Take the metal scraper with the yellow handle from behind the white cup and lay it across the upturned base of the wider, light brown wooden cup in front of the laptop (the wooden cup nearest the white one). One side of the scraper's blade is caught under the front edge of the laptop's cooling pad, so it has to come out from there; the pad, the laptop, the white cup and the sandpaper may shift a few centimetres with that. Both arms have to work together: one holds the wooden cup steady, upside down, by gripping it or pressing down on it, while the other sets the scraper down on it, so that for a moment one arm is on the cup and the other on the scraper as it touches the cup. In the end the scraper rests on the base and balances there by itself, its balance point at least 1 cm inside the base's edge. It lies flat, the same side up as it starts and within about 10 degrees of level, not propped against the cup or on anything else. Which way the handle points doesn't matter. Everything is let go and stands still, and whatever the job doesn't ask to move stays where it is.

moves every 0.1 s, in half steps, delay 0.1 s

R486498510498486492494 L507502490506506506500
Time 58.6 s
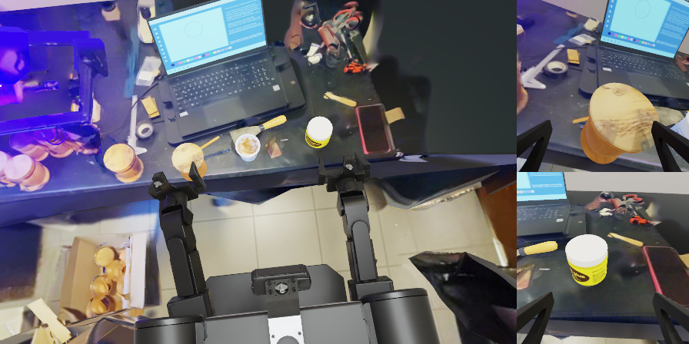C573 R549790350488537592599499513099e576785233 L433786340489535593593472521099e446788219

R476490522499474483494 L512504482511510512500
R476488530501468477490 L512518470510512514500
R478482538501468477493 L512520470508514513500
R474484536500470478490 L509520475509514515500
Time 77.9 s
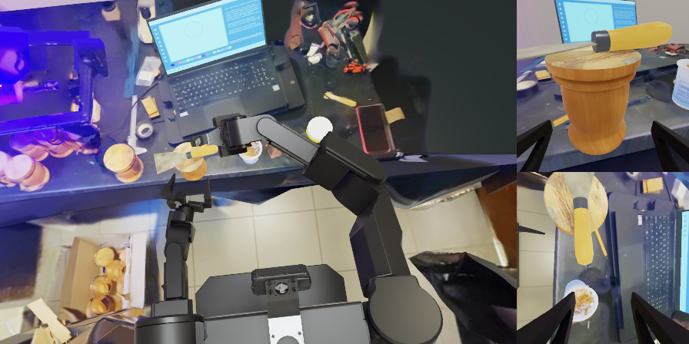C573 R467768356466590529482464591055e557735321 L440802338511506599599501489099e430784214

R499490494e511478509 L489484483
R503486499 L489482488
R498482499 L488480490
R495486497 L488482490
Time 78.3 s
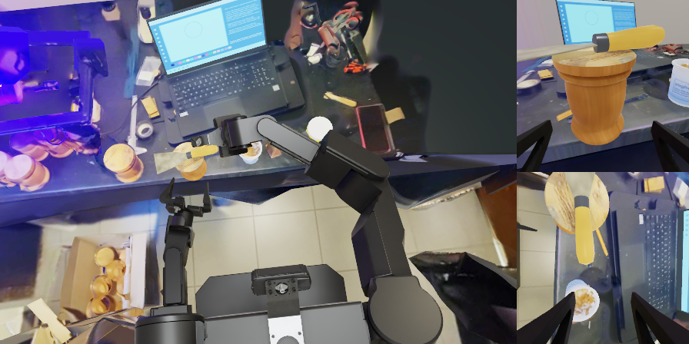C573 R467769356466590529482464591055e557733322 L440802335511507599599501488099e430784211

R495486497 L488482492
R498488499e506484506 L492482497
R498490499e506484506 L492482502
R502490501 L491482503
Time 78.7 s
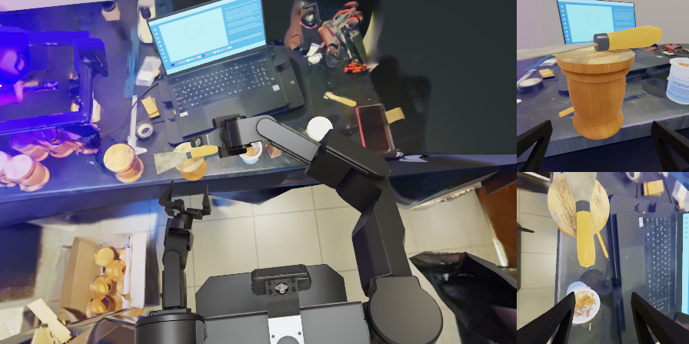C573 R466768355465589528481464591055e558732322 L440802333511507599599501489099e430783210

R500492500 L491484503
R499494497 L491484503
R501494498 L491484503
R500494500 L491484503
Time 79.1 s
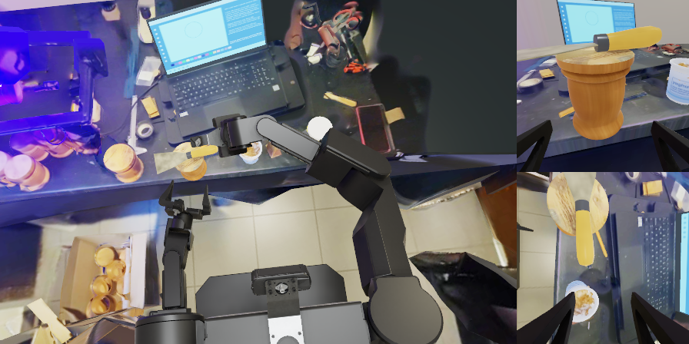C573 R466768355465589529481464591055e558731322 L440802333511507599599501489099e430783210

R500494500 L491484503
R500496500 L493488503
R500496500 L496492502
R500496500 L498494503
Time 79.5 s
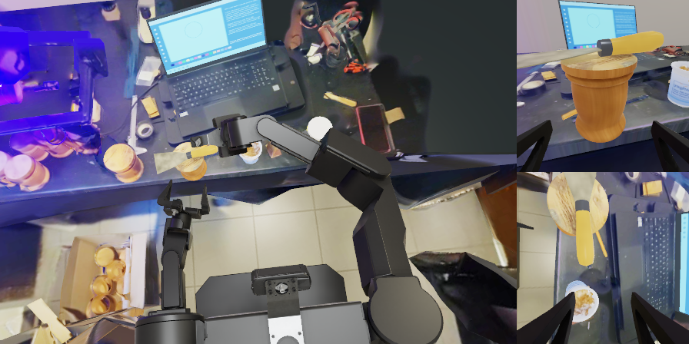C573 R466768355465589529481464591055e558731322 L439801333511506599599501489099e430783209

R500496500 L498496503
R500496500 L499496502
R500496500
R500496500
R500496500
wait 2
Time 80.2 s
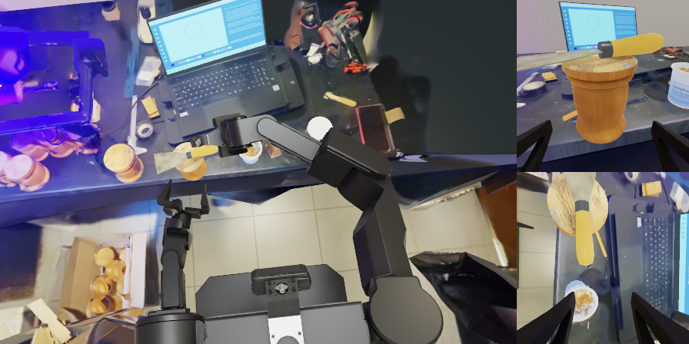C573 R466767355465589529481463591055e558731322 L439800333511505599599501489099e430783209

hold
hold
hold
hold
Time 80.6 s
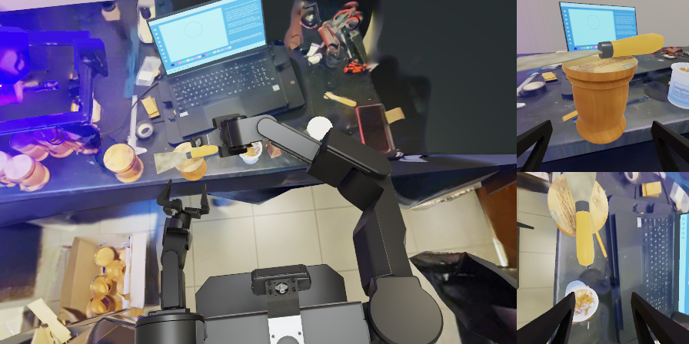C573 R466767355465589529481463591055e558731322 L439800333511505599599501489099e430783209

hold
hold
hold
hold
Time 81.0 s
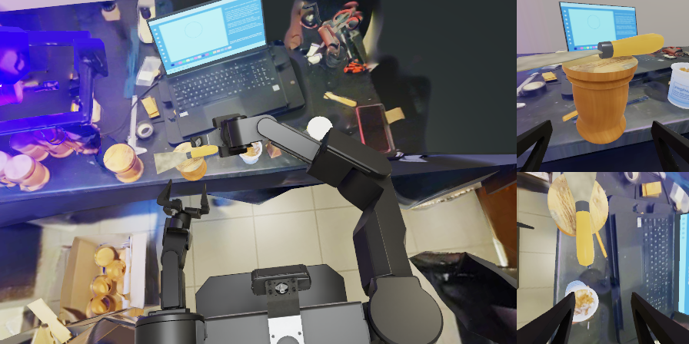C573 R466767355465589529481463591055e558731322 L439800333511505599599501489099e430783209

hold
hold
hold
hold
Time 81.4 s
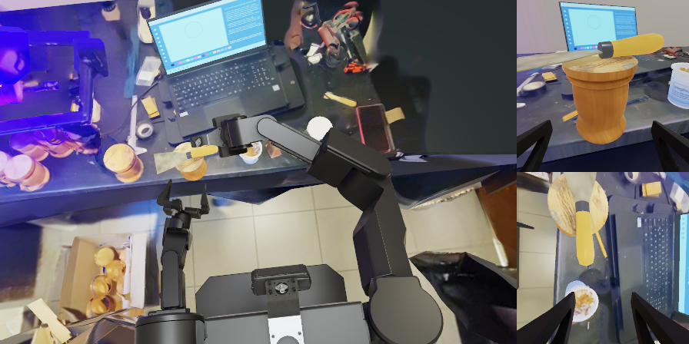C573 R466767355465589529481463591055e558731322 L439800333511505599599501489099e430783209

done
